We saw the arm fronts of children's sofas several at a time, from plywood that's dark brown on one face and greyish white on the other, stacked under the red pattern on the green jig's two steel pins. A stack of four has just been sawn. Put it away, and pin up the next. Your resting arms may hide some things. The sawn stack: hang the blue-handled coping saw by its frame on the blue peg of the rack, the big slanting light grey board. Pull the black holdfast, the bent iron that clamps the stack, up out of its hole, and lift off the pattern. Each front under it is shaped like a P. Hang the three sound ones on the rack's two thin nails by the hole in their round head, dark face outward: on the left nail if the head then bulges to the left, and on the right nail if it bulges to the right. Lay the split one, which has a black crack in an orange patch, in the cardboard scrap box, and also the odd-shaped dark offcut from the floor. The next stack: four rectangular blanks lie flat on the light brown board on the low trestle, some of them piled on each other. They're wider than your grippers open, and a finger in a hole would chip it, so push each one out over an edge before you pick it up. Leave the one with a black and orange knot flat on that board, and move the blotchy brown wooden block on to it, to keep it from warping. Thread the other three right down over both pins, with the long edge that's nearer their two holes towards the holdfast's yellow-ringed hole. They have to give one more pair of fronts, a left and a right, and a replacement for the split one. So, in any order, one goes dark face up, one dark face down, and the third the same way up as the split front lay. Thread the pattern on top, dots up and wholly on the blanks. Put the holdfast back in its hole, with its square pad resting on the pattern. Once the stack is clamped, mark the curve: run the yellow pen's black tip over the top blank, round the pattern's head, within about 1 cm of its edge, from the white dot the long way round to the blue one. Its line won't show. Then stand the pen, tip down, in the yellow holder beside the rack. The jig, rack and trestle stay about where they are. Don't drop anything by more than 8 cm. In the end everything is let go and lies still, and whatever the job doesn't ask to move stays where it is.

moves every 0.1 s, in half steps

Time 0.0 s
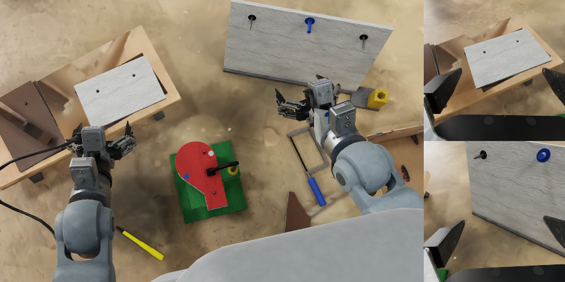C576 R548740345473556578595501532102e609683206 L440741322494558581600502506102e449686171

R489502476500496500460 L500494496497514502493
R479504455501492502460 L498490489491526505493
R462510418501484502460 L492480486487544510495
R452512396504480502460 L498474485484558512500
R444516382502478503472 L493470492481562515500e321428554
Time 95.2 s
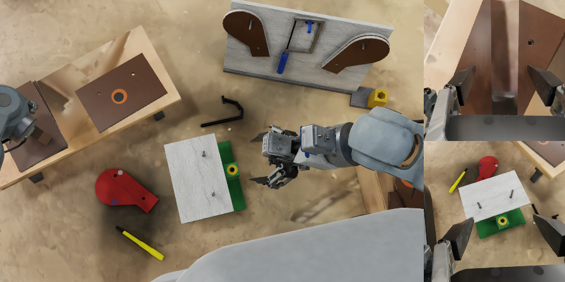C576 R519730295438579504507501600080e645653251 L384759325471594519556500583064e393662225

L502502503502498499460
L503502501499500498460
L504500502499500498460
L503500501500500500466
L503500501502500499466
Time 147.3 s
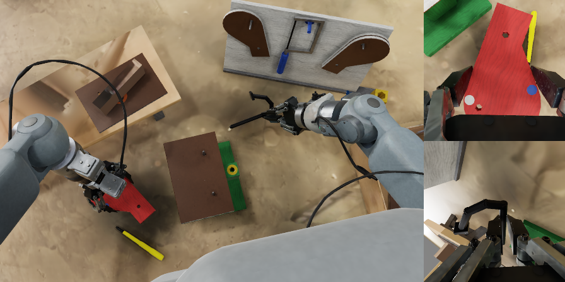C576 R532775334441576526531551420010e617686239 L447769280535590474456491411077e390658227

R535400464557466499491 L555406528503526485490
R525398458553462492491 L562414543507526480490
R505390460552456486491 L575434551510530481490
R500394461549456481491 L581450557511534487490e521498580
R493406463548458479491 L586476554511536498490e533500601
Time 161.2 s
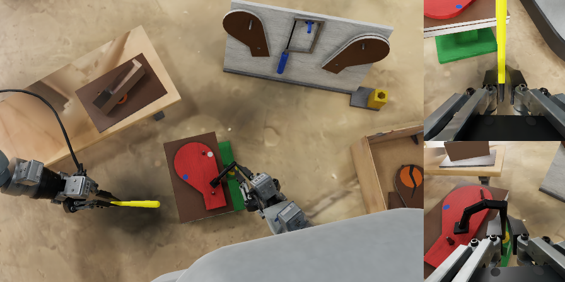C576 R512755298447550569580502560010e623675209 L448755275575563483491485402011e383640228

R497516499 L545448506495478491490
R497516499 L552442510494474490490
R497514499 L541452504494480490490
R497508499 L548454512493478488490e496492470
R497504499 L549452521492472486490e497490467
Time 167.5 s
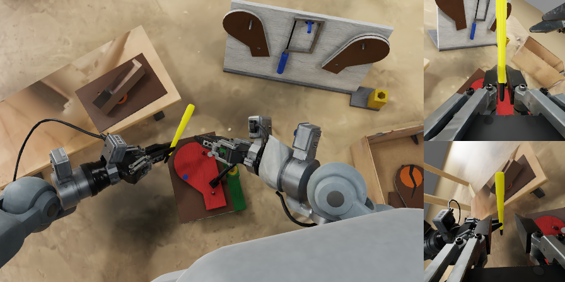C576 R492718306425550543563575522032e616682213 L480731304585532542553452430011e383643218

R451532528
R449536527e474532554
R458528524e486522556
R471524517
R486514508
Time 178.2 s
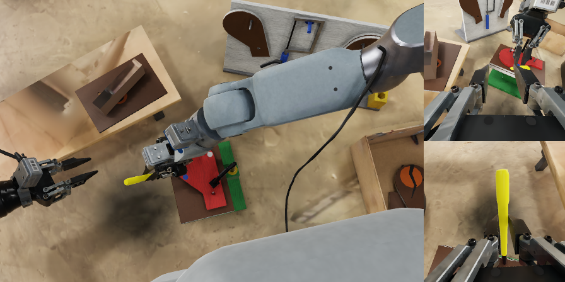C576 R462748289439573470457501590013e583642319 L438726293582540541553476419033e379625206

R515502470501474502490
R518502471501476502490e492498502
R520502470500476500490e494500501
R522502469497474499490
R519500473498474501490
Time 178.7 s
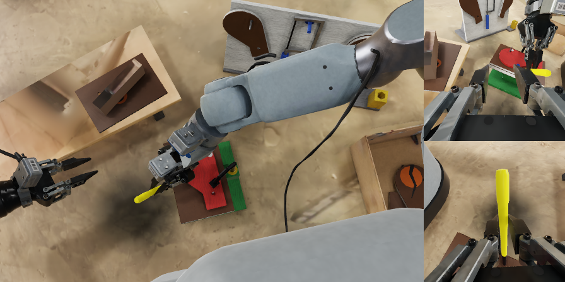C576 R467748281447573456437501578013e581640320 L438726293582540541553476419033e379625206

R512502489500486500490
R512502489500488500490
R514502485500484500490
R515502487500486500490e499506498
R511502491500490500490e505508497
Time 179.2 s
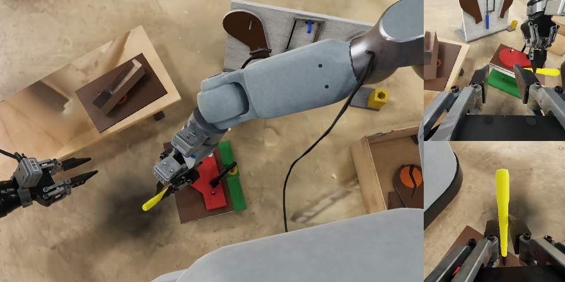C576 R470748277454573449426501568013e579639320 L438726293582540541553476419033e379625206

R510500490498492501490
R512502489498490501490
R512502489498490501490
R512502489500488500490
R509502492500492500490
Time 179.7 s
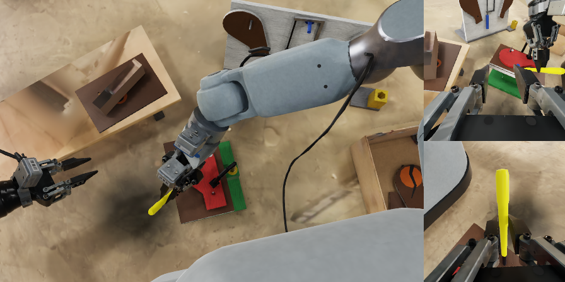C576 R473747275458572445421501561013e578639320 L438726293582540541553476419033e379625206

R504502495
hold
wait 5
R503480501
R503456501
R508430530497514511490
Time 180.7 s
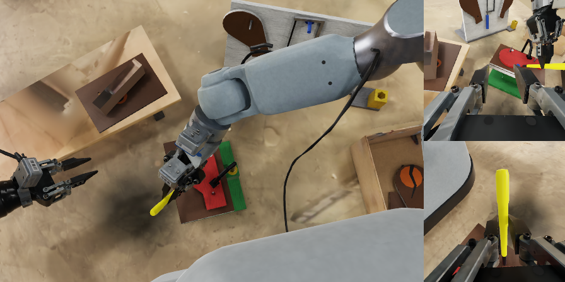C576 R474742276457571445422500562013e583637320 L438726293582540541553476419033e379625206

R516416553494528522490
R535426581490542531490e652498455
R536428590488548539490e653514433
R549448597486552536490
R551454593483552535490
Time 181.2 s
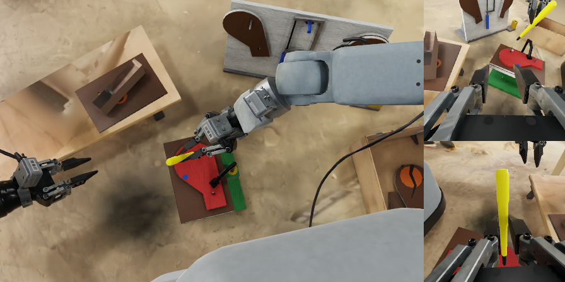C576 R483725298420548464454489588013e615637307 L438726293582540541553476419033e379625206

R559476591478554531490
R570498589475556526490
R580522583471554521490e558536428
R588538577466552517490e545542430
R593556569463552512490
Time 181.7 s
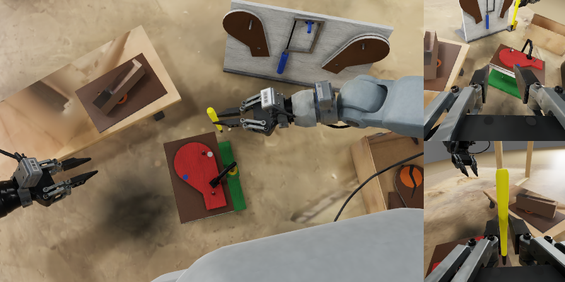C576 R502727319403524499502510599013e631644289 L438726293582540541553476419033e379625206

R595560565465552511490
R594558555472556511490
R593554546479560507490e529532430
R587544531486562508490e531532422
R582530527493564508490
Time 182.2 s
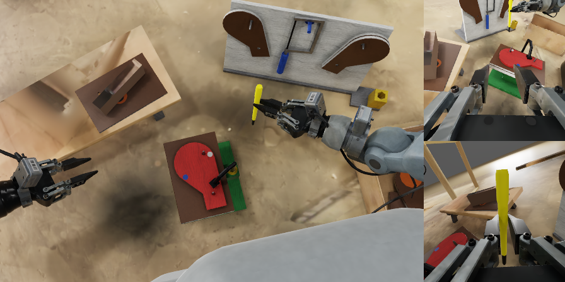C576 R524739331411519541545530584013e637650276 L438726293582540541553476419033e379625206

R575526515497564506490
R570522510500564504490e513570354
R576520507499568503490
R579518510497568499490
R581514509494566497490
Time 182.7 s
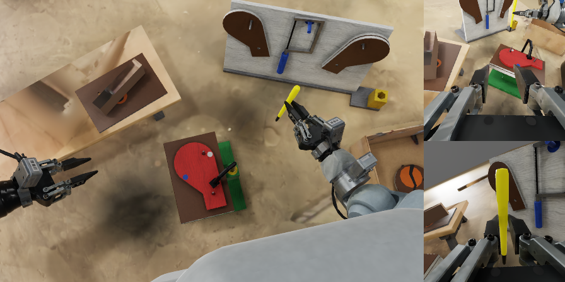C576 R546746335454519587587530539013e638665246 L438726293582540541553476419033e379625206

R582514506490566494490e470546404
R579514501485562490490e467542406
R587514499478562490490
R586508501474558487490
R581504500471554486490e462534462
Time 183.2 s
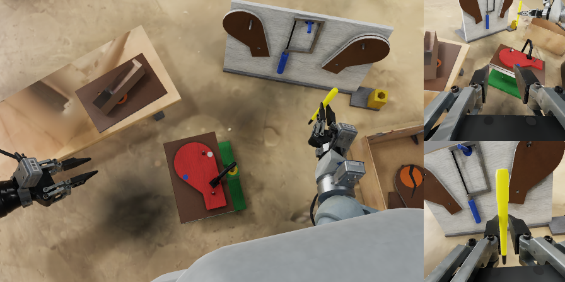C576 R567751335504537593597521487013e631673231 L438726293582540541553476419033e379625206

R579506496471554486490e454540469
R583508496470556487490
R564504503476542491490
R545494511486530492490
R525498504493516495490e466524485
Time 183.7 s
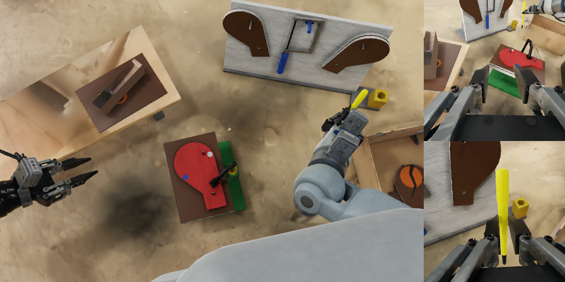C576 R586753334545554571584501446013e620683228 L438726293582540541553476419033e379625206

R506500506e477514481
R503504498
hold
hold
hold
hold
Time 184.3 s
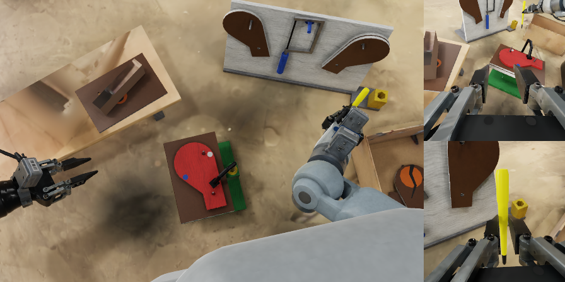C576 R586753334546554571583501445013e617685226 L438726293582540541553476419033e379625206

hold
R523498512504508495490
R544496525508518491490
R560492537512524489490e449532495
R564492539514524488490e438536492
R561498530509522488490
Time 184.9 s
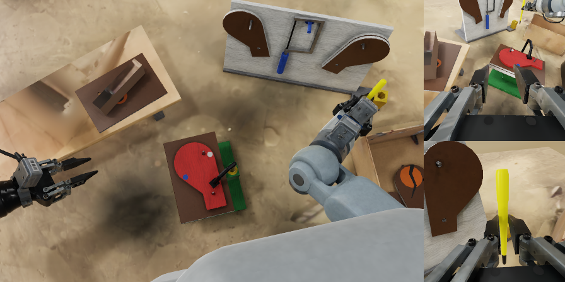C576 R598752340561544566574499432013e608690226 L438726293582540541553476419033e379625206

R562500531511522487490
R563498538514524488490e437530518
R547502526508518491490e437526504
R550510522508518491490
R562508531511522487490
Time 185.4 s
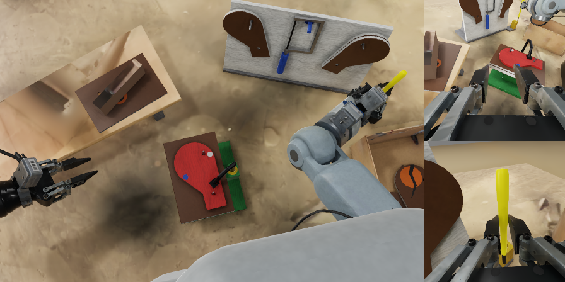C576 R612753348576531558561500421013e596696231 L438726293582540541553476419033e379625206

R542504525507516492490
R529508518506512494490e462512522
R532514516508514493490e455512526
R523520512504510495490
R510518506
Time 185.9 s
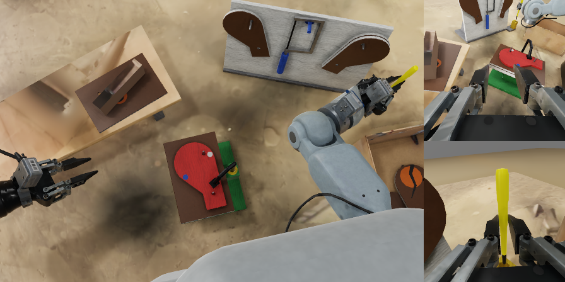C576 R619756352583524551552501415013e588698238 L438726293582540541553476419033e379625206

R500520500
R497520502
R498520504
R497520502
R497522502
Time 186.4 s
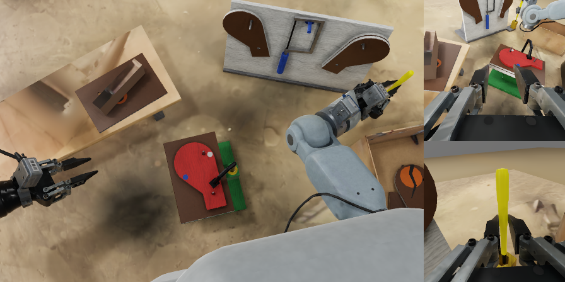C576 R619762351583524551552500415013e586699240 L438726293582540541553476419033e379625206

R497524502
R497520502
R497514502
R498510504
R498510504
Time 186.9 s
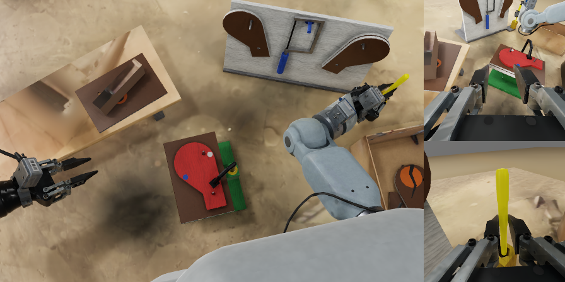C576 R618766351583524551552500415013e584699242 L438726293582540541553476419033e379625206

R498512504
R498514501
R498512501
R499506503
hold
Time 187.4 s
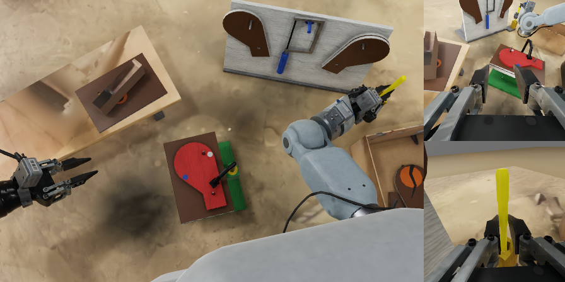C576 R618769351583524551552500415013e582699243 L438726293582540541553476419033e379625206

hold
hold
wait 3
R501498502500500500532
R501498502500500500532
R500498500500500500526
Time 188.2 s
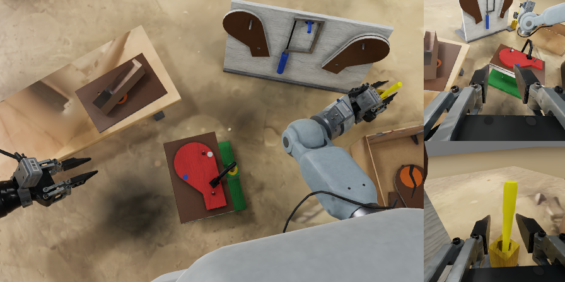C576 R618769351583524551552501415039e582699244 L438726293582540541553476419033e379625206

R500498500500500500508
hold
hold
hold
hold
R486486487
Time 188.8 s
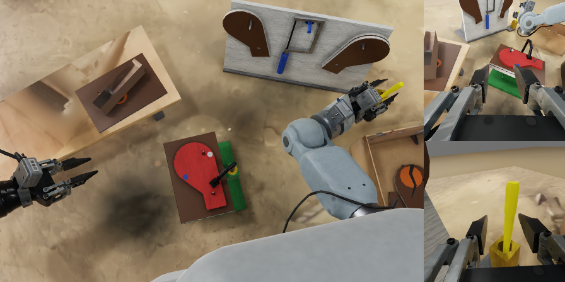C576 R618768351583524551552501415044e583699243 L438726293582540541553476419033e379625206

R470470480
R450456473501496502500
R439448470499494503500
R424444460495484507500
R416440458494474513500
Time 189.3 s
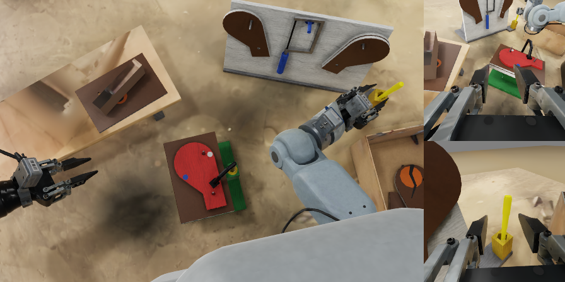C576 R606758344580526554556499417044e585699232 L438726293582540541553476419033e379625206

R413436453493466516500e542474393
R410434455491462517500e547466397
R426444459492468514500
R444454470495476512500
R469474486498488508500
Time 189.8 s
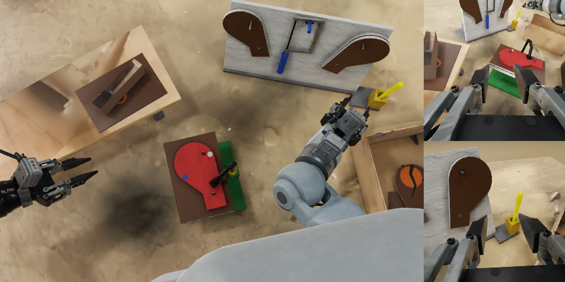C576 R588745334559539571577500436044e597692211 L438726293582540541553476419033e379625206

R488490495
hold
hold
hold
hold
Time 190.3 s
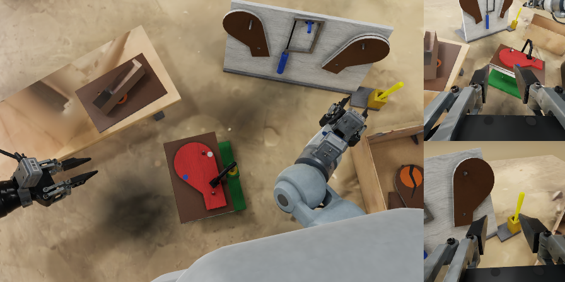C576 R586744333557541572578501437044e598691210 L438726293582540541553476419033e379625206

hold
hold
hold
hold
hold
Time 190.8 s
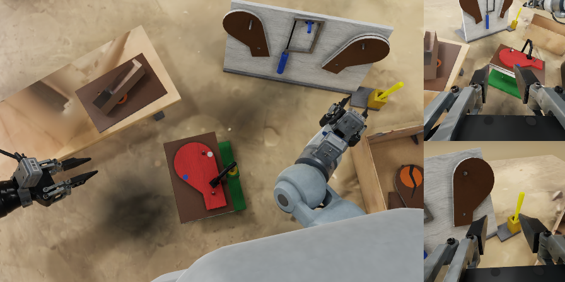C576 R586744333557541572578502437044e598691210 L438726293582540541553476419033e379625206

hold
hold
hold
hold
hold
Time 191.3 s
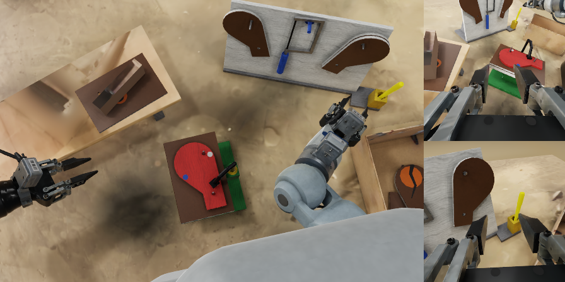C576 R586744333557541572578502437044e598691210 L438726293582540541553476419033e379625206

done
